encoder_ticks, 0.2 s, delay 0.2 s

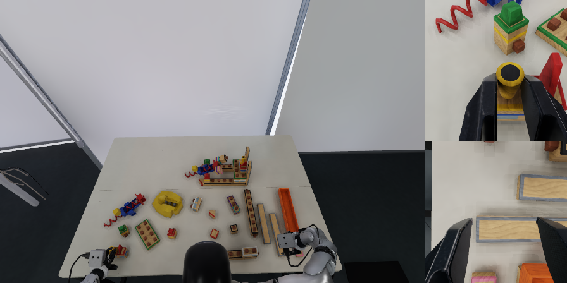R joints 55 -116 -11 27 51 -53 58, 185 -305 87, 9 45 -89, 99 4 12, 48. L joints 16 40 52 3 -21 27 -55, 201 404 67, 86 -4 -51, -6 -100 -2, 17. Camera -64 -9 1015, 67 -3 -74, -4 -100 0
2673,732,1927,2351,2626,1444,2707,48,2236,2498,2634,2085,1812,2352,1426,17

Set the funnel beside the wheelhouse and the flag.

2673,732,1927,2351,2626,1444,2707,48,2225,2501,2636,2091,1809,2365,1420,33
